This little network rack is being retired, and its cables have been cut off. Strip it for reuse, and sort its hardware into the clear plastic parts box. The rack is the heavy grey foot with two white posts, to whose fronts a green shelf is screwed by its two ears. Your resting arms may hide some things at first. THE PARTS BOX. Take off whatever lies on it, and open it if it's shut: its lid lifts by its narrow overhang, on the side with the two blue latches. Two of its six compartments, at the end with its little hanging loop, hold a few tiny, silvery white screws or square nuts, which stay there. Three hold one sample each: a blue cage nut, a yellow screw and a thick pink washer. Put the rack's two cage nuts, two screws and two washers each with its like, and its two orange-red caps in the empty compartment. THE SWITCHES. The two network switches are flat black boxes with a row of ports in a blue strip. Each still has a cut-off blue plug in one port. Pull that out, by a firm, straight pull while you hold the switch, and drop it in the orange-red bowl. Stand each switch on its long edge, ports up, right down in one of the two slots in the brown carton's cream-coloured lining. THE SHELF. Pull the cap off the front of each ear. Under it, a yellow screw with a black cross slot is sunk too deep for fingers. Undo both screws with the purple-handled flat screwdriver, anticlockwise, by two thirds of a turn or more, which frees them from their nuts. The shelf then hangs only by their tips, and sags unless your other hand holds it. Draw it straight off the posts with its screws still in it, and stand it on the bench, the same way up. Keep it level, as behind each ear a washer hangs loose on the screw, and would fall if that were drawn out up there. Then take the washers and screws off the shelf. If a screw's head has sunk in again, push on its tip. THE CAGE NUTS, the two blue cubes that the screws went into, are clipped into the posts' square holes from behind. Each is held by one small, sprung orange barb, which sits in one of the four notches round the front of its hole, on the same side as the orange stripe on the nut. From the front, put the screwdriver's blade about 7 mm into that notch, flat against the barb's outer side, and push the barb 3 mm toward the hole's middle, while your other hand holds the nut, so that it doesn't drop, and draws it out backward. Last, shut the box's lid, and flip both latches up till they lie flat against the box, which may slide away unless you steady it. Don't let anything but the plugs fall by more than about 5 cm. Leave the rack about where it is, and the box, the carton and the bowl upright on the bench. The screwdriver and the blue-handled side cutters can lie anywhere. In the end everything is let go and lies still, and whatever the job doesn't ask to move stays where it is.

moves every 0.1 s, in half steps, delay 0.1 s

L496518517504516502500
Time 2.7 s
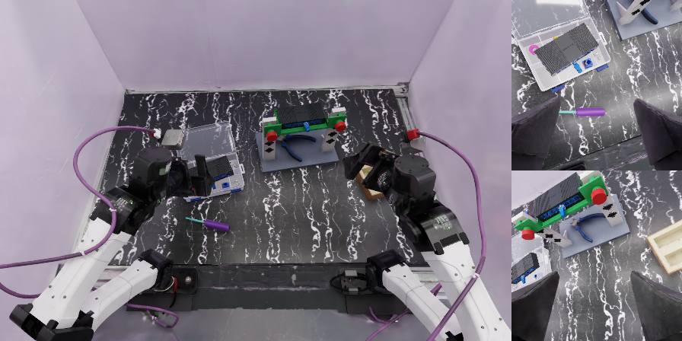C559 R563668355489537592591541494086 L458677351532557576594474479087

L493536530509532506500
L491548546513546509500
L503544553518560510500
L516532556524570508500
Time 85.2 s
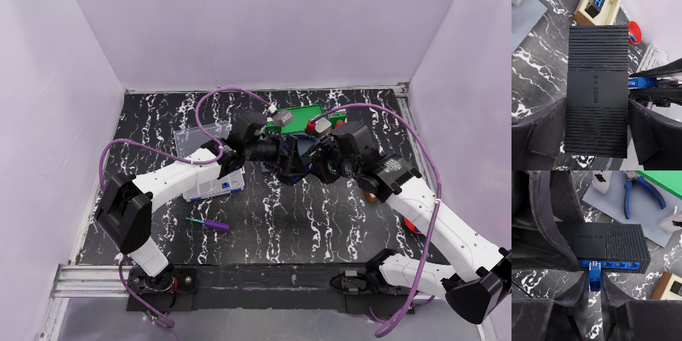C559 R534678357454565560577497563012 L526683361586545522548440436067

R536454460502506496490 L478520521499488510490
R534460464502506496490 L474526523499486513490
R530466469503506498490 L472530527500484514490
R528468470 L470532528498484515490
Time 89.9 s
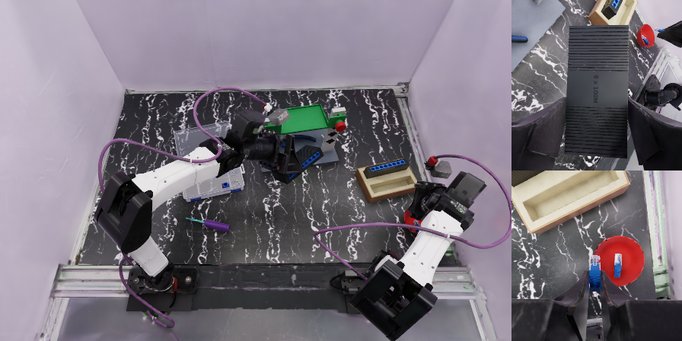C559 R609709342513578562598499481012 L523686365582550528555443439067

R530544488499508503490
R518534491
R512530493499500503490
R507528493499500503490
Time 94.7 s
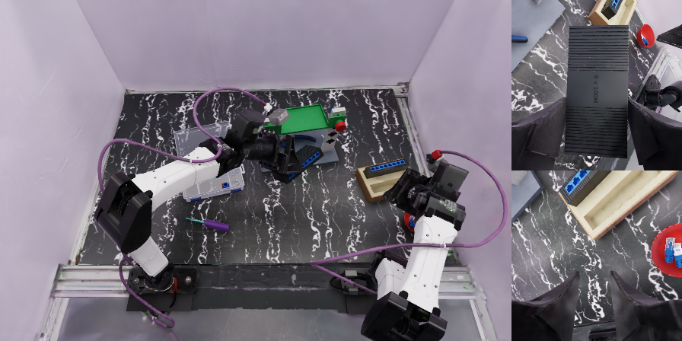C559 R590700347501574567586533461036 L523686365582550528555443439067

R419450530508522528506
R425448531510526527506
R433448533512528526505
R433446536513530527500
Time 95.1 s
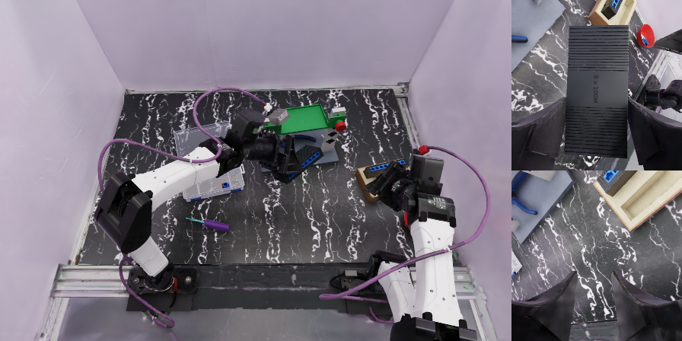C559 R576696350494573568580545459041 L523686365582550528555443439067

R433444540514530526500
R433440544517530527500
R432438550517530527506
R432438550518532529506
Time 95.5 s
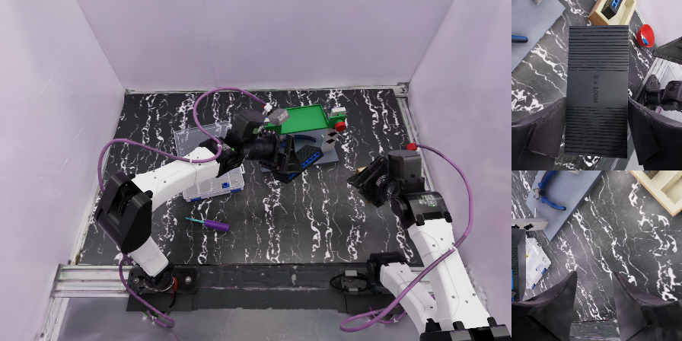C559 R563691352489570570571555456043 L523686365582550528555443439067

R429436552519532530505
R452446544518528524500
R458444543518528522500
R465446541517526520500
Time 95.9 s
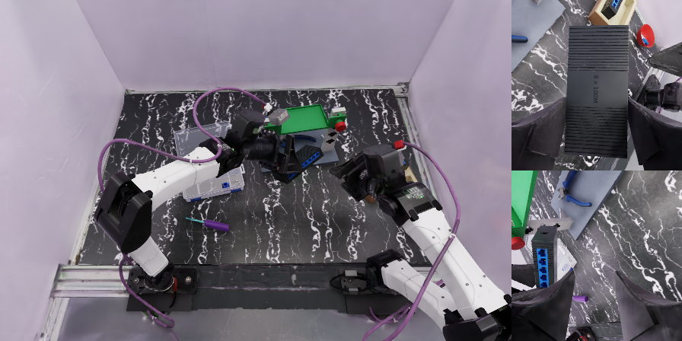C559 R552686356486567573560564452048 L523686365582550528555443439067

R458444538519522519500
R459448536516518518500
R476456529516516514500
R481458526515514512500
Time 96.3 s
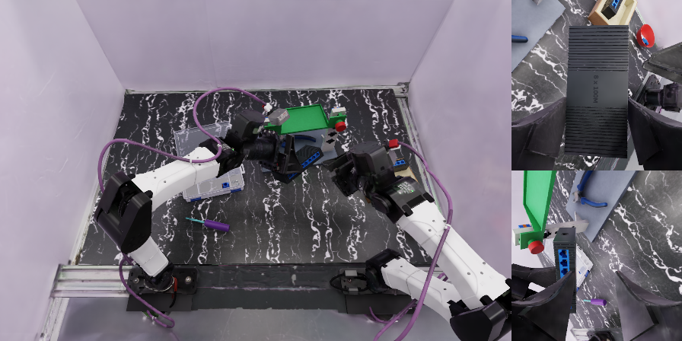C559 R546683360486564575551570450048 L523686365582550528555443439067

R482460523515512509500
R480460520514510508500
R478460521513508509500
R484464520511508507500
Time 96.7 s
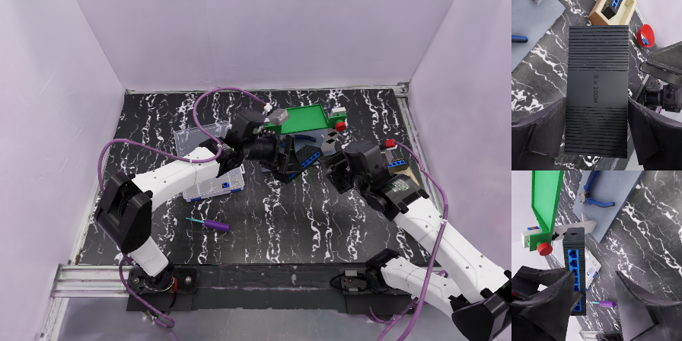C559 R543682361487563577547572449048 L523686365582550528555443439067

R486464519511508507500
R483464518513508506500
R485466517513508506500
R489468516512506504500
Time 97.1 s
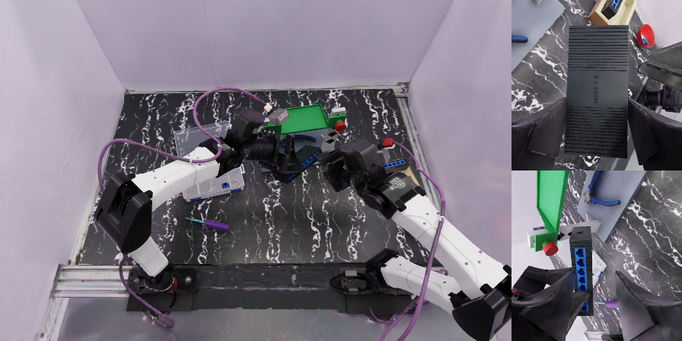C559 R541681362487562577544574449048 L523686365582550528555443439067

R495470515512506504500
R497470514511506502500
R498472511510504501500
R498472511510504501500
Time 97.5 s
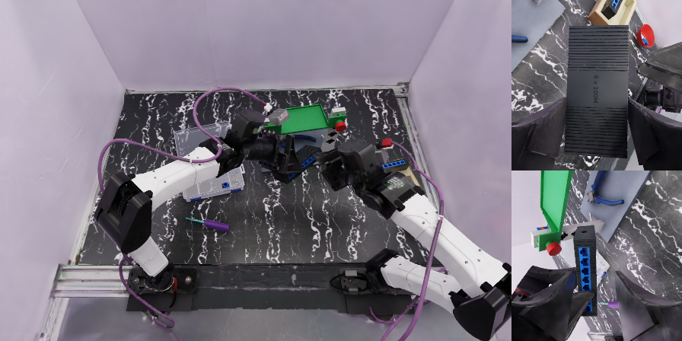C559 R541680363487561578543575449048 L523686365582550528555443439067

R496476509508504502500
R497486507506502501500
R499494503
hold
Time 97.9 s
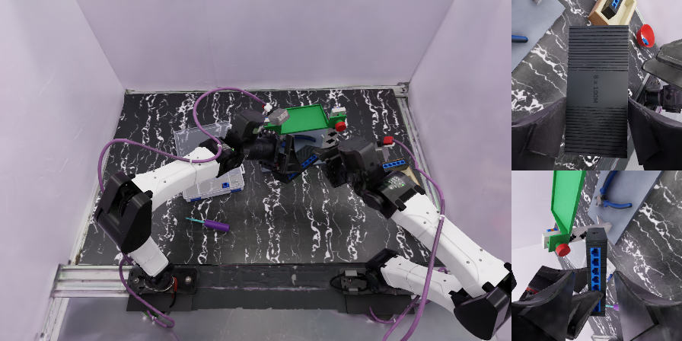C559 R540677364488558581542577452048 L523686365582550528555443439067

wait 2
R496510509
R493520519501500502500
R486528526
R483534525
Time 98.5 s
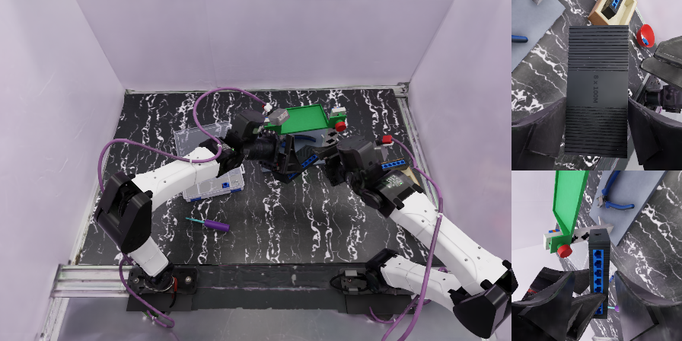C559 R539677366487557581541578452048 L523686365582550528555443439067

R485538521
R491532515
R493528511
R494526509
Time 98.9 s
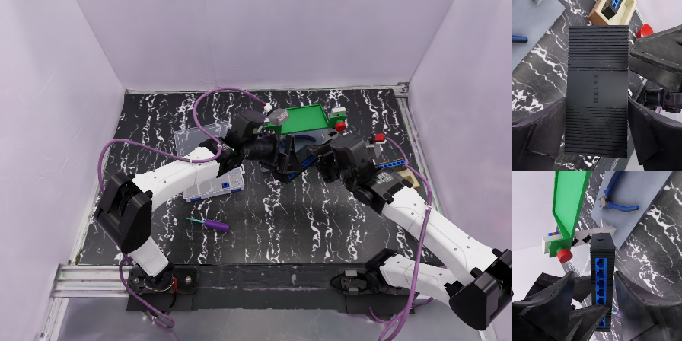C559 R537680369487556582541578453048 L523686365582550528555443439067

R496530509
R495530508
R495530508
R497530507
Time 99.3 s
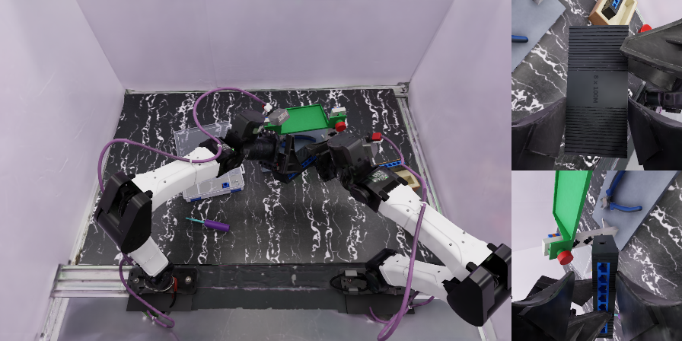C559 R535681371487556582541579453048 L523686365582550528555443439067

R498528504497500499466
R500524500497500499466
R500518500500500500475
R498508501501498502488 L504500495
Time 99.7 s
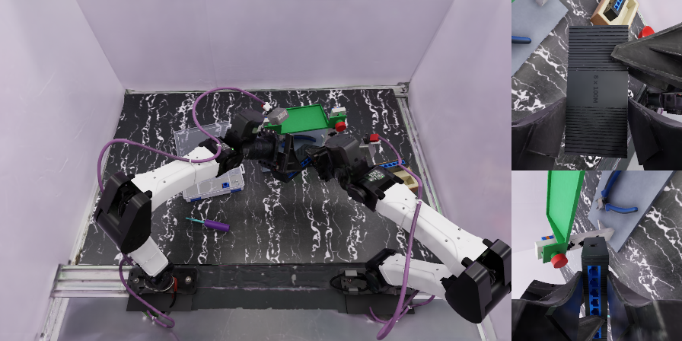C559 R535684371488557581541577452027 L522686366582550529556444439067

R498508501501498502488 L504500495
R498508501501498502488 L504500495
R498508501 L504500495
R500506500 L506500494
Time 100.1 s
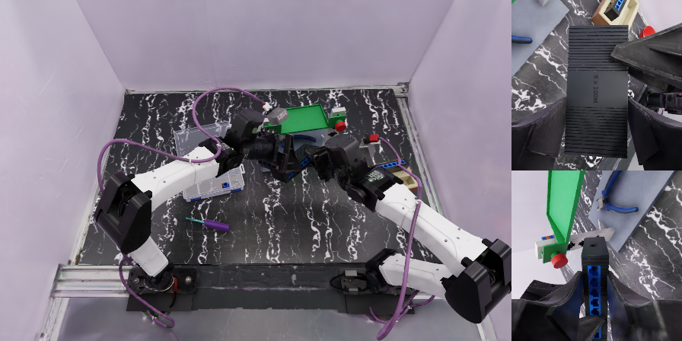C559 R535684371488557582541578452027 L522686366581550530556444439067

L506498494
L507496493
R498502497 L507496493
R498502497 L506496494
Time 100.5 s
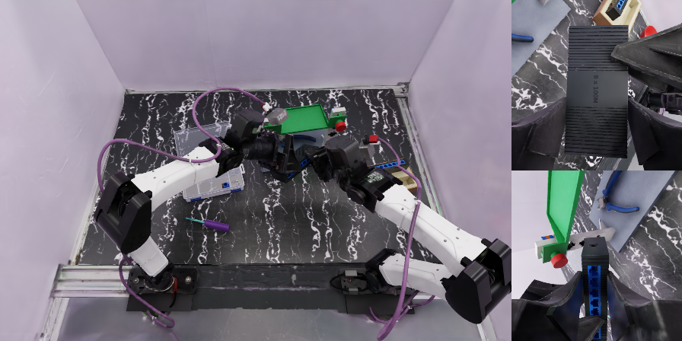C559 R535684372487556582541578453027 L522686366581550530557444440067

R498502497 L506496494
L506496494
L507496496
L506496494
L507496496
L507496496
L507496496
L507496496
L507496496
L505498497
L505498497
L505498497
L505498497
L503498498
L503496498
L503496498
L503496498
L503496498
L503496498
L502496499
L502496499501502497520
L502496499501502497520
L502496499502502499518
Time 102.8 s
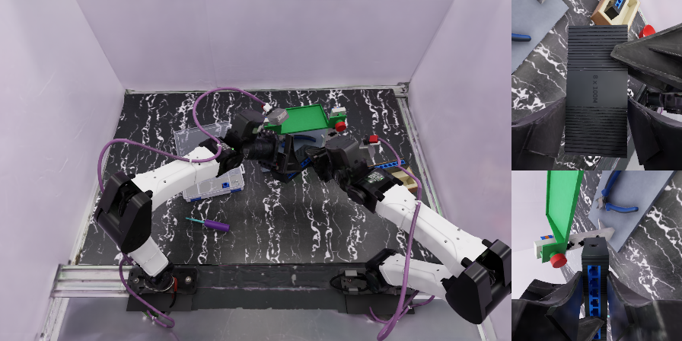C559 R535685371488556582541578453027 L523686365583550527554442439076

L494504513502492503500
L492506514502492503500
L492506514502492503500
L494506513502492503500
L476486518502492503500
L457466522502492503500
L441446526503492505500
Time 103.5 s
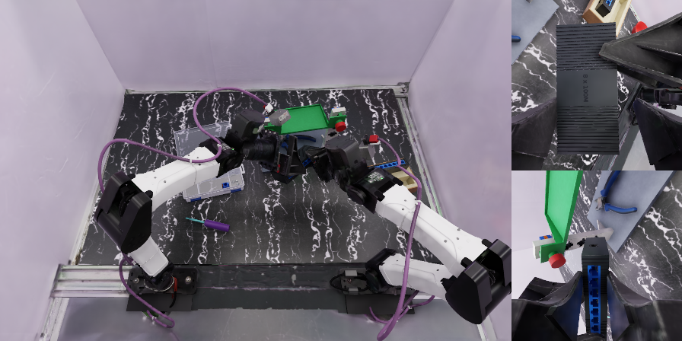C559 R535685371488557582542577453027 L523685364584549525552441438087

L426428528503494505500
L435434525505494504500
R508508495 L447452517507494503500
R510510494496502493490 L460476508506494506500
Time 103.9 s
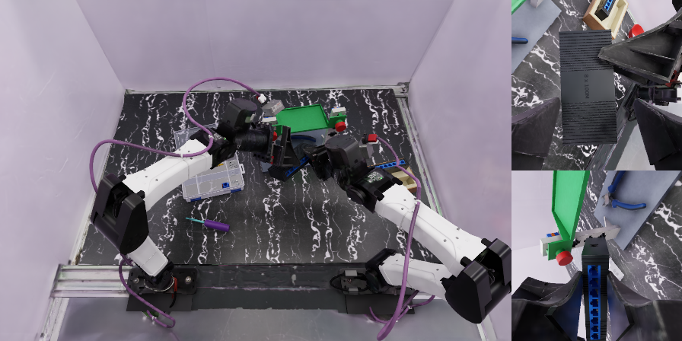C559 R534683372485555582539580454027 L519678366585547524551440438087

R510504496498502494490 L463502509502492511500
R507496500 L463518516500488514500
R505492504 L464522518498488515500
R503490505 L467522516498488515500
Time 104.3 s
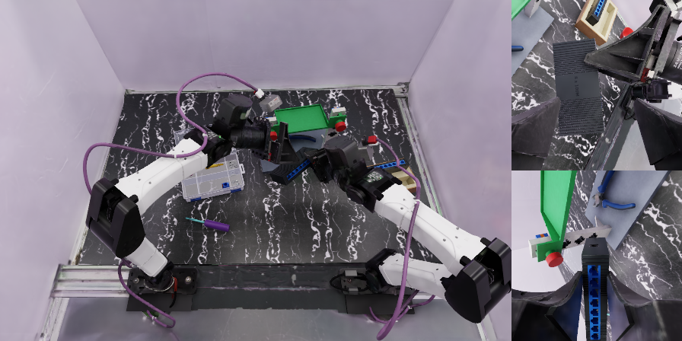C559 R535686371487558580541577451027 L519674365587544523548440436087

R500490504 L471518514499488513500
R500490504 L477512512498490508500
R499490503 L486506504499494506500
R498490504 L494502502
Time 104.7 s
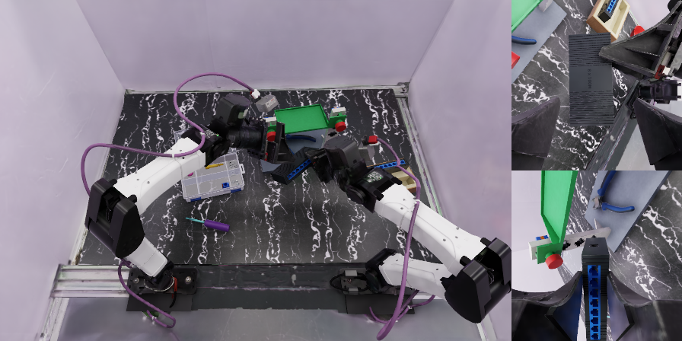C559 R535686371488558581542577451027 L515676367583549527554443438087

R497490502
R497490502
R497490502 L504498500
R497492502 L504498500
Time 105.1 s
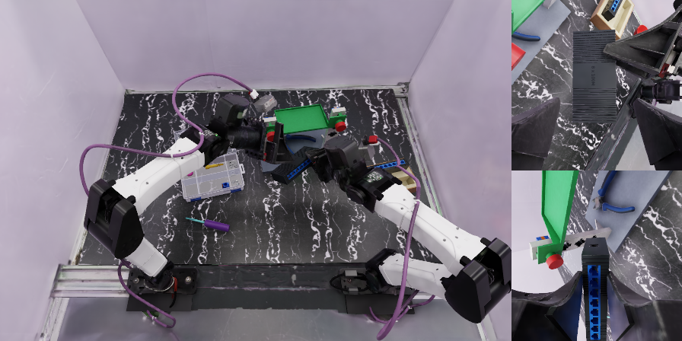C559 R535686371488558581542577451027 L514676367582550528555443439087

R498494501 L504498500
R498494501 L504498500
L504500500
hold
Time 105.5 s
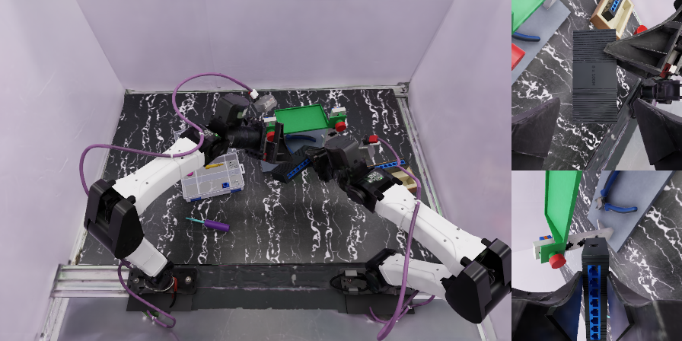C559 R535685371488557581541578452027 L514676367582550528555443439087

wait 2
R529502498492504498490
R559506496481506496490
R583510490471508492490
R596514484465508489490 L499504503497492492500
R590524474461504487490 L499506506498482485500
R586532467456502487490 L495510508495476482500
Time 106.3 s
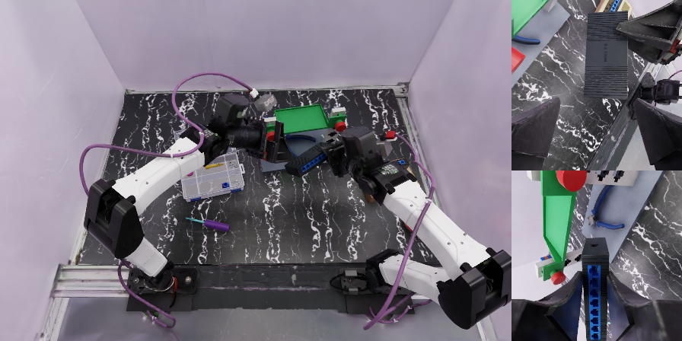C559 R548683373496563578538573443027 L515675368583548529554443439087

R586536464455502488490 L493510507493470478500
R586538464453502489490 L492500514496466474500
R584542464451500491490 L494496516497464473500
R581542463451500491490 L493496519497462473500
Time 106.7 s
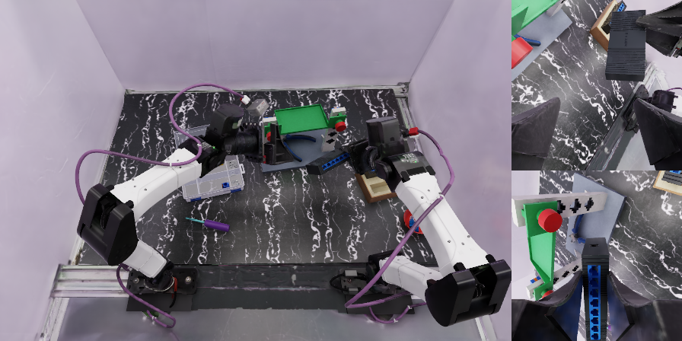C559 R563684372505573568537562431027 L514678368583542537556436447087

R581538463450500492490 L496496519497462473500
R580536461452500492490 L496498517499464472500
R582532462451502493490 L495498515497464473500
R580534459452502495490 L494498516498464471500
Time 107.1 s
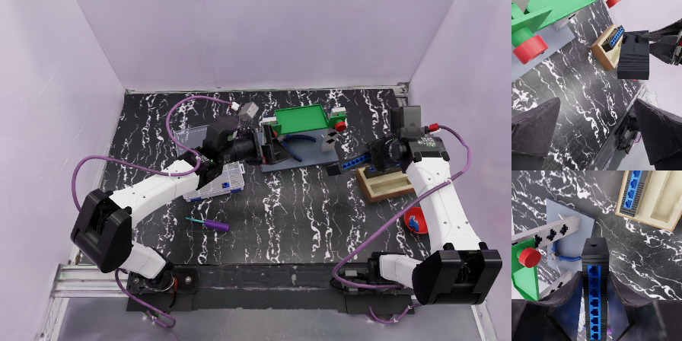C559 R578686371513583554535547419027 L513679370581533549556430456087

R579532460452502495490 L492496517498464471500
R577536461453502497490 L491496515498462471493
R578538462451504498490 L491496515498462471493
R579538464451504498490 L489494516498462471495
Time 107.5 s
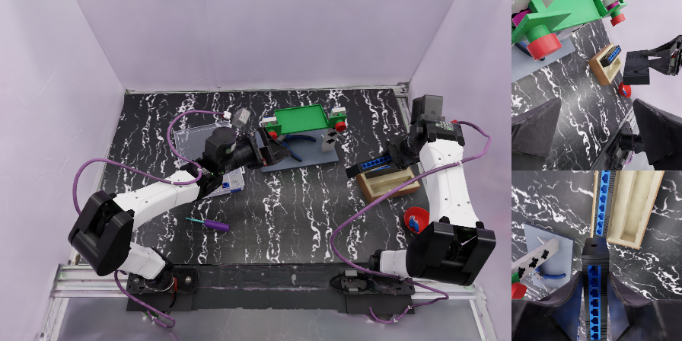C559 R592688370520590539532532411027 L513680372576525560553423465083

R576548474450506496490 L487496517498462471494
R572558478450506496490 L485498517496460472494
R565566483452508495490 L485500517496462472500
R561570485453508497490 L485504517495458470494
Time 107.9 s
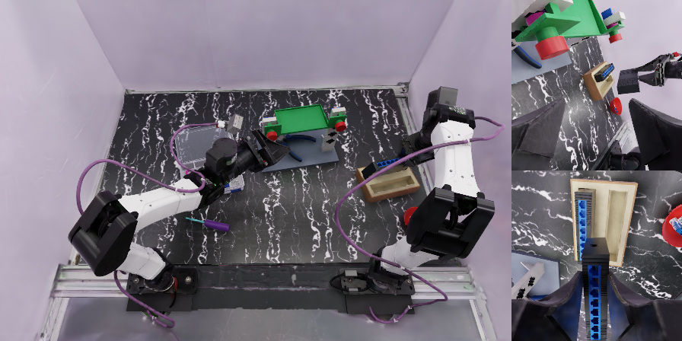C559 R605694372525594523529515405027 L513680373569517570548416473075

R556566484457508496490 L481510519495458470494
R547554480463508497490 L481516519493462474500
R529550475471506499490 L481526522492458472494
R515546472477502501490 L479530523492456472494
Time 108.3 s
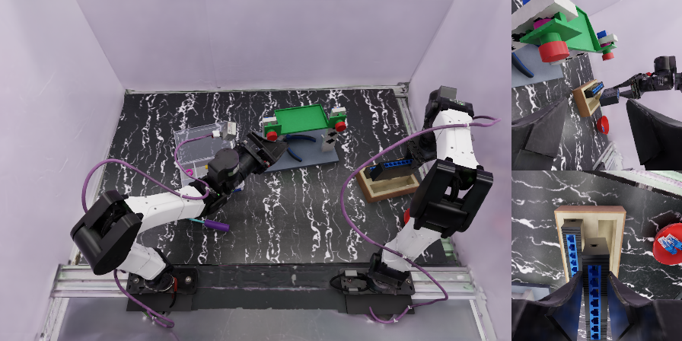C559 R613702375528595509525501403027 L512678375559508580539410480069

R505536471482502502490 L482532516491462478500
R502538470483500503490 L479532516491460475493
R497544466482500505490 L474528519492456472494
R496540464480500506490 L474532519491450468490
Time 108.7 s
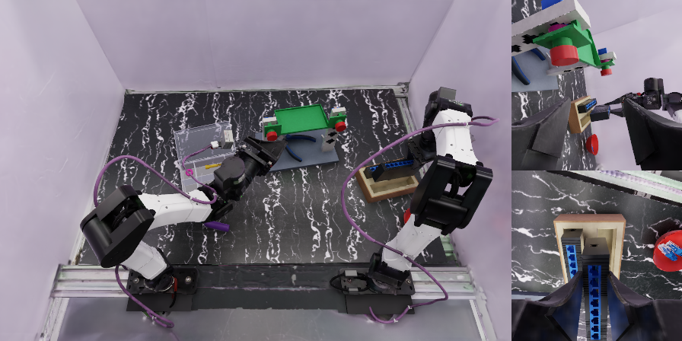C559 R615705376530595508525500403027 L512679377546503589530406487060

R496536464481502507490 L471540518489448467494
R496530464483502506490 L467538519488446465493
R496528464483502506490 L465532520489444464500
R495526463481502507490 L467524519492448465500
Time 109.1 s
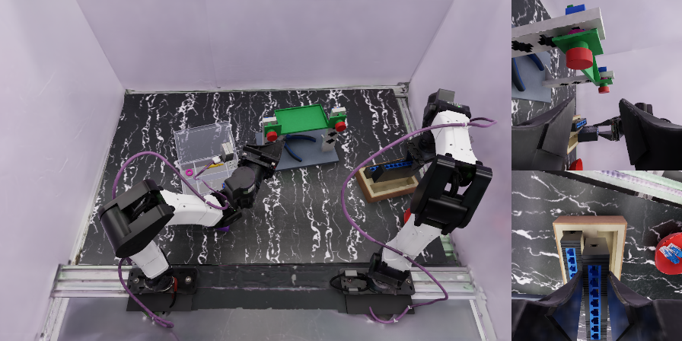C559 R615706376531595508525500403027 L511682378528501596518402496051

R495524463481502507490 L471516518494452468500
R494522464481500507490 L475510516496460474500
R492518469484500505490 L477510512496466479500
R492510479490498504490 L481514507495476489500
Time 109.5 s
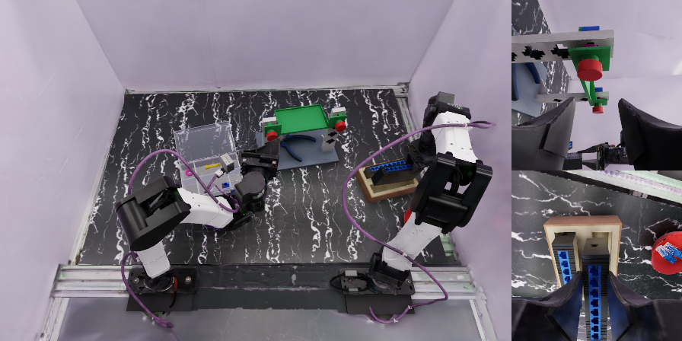C559 R616709373529596503524496403027 L508683381509500600503400499050

R495502489 L488520503495484496500
R498498497 L491522501496490500500
L494522499495494503500
R501496502 L497522499496496505500
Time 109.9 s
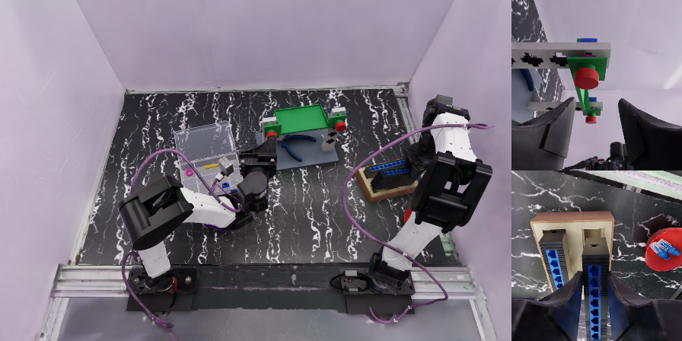C559 R615710371528596500525493403027 L506682381502499600498400499050

R501496502 L499522498496498505500
R499496503 L500520500496498505500
R499496503 L500514500
R499496503 L499508498
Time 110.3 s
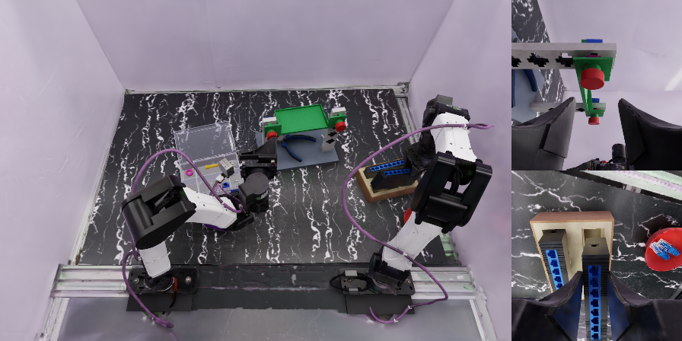C559 R615710371528596500525493403027 L506684381501500600498400500050

R499496503 L500504500
R501496502
hold
hold
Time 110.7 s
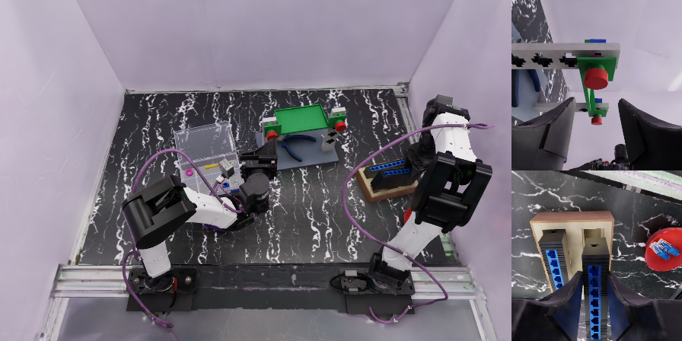C559 R615710371528596500525493403027 L506685381500501600499400501050

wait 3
R501498502501502497490 L502500511
R502498503 L504502521
R502500506 L505502535
R503500508501500494490 L505502542
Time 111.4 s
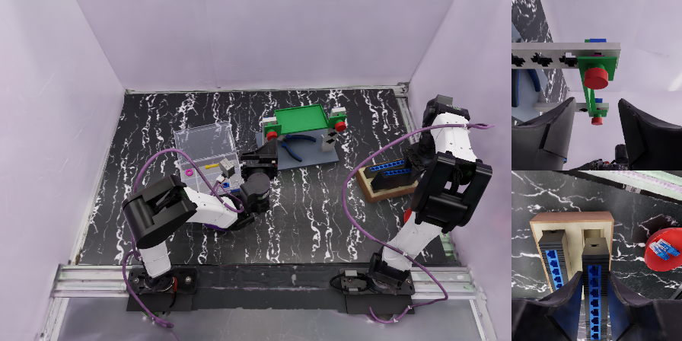C559 R615710371528596500525493403027 L507685382500501600499400501050

R503500508 L500504538
R503502508 L500502533
R503504508 L503504527
R503504508 L503504524
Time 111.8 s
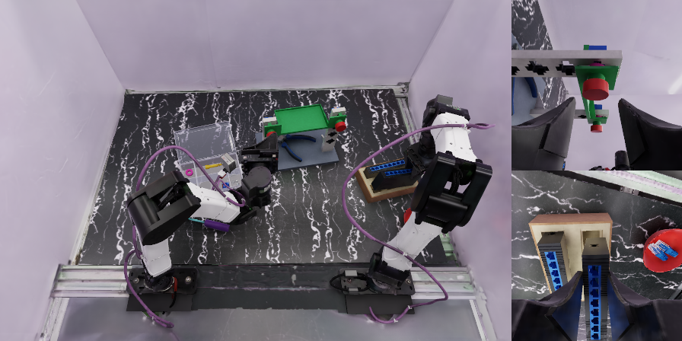C559 R615710371529596500525492403027 L507685386500501600499400501050

R501506509 L501504523
R501508509 L499504522
R501510509 L499504517
R503510508502502496490 L500504514
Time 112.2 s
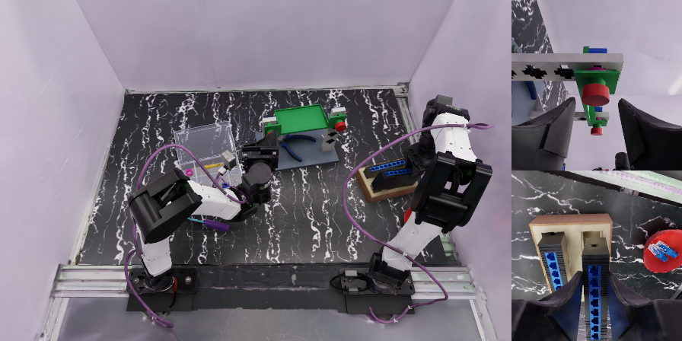C559 R616710371529596500525492403027 L507685389500501600499400501050

R503514508505502497490 L500504512
R504516507505500497490 L499504510
R504518507505500497490 L499504510
R503522508 L499504510
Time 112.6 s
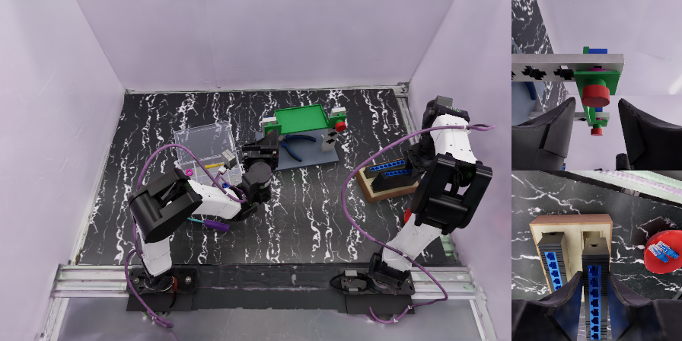C559 R616710371530595501525494403027 L508685389500501600499400501050

R503522508 L498504508
R504522510 L499500506
R504520510
R504520510
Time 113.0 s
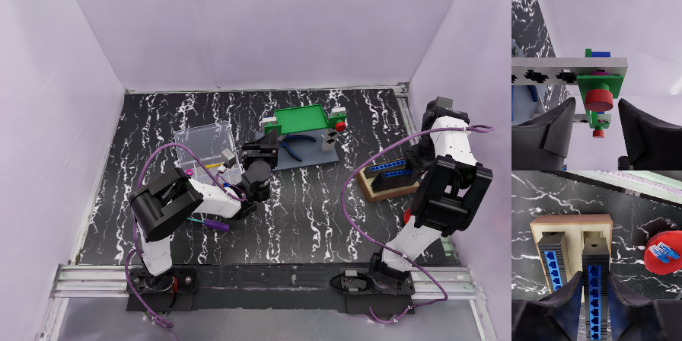C559 R615710370531595503525495403027 L507686390501502600500400502050

R504522510
R504522510
R504520510
R504520510
R504520510
R504520510
R504520510
R504520510
R504520510
R504520510 L500498500500500500468
R504520510 L500498500500500500468
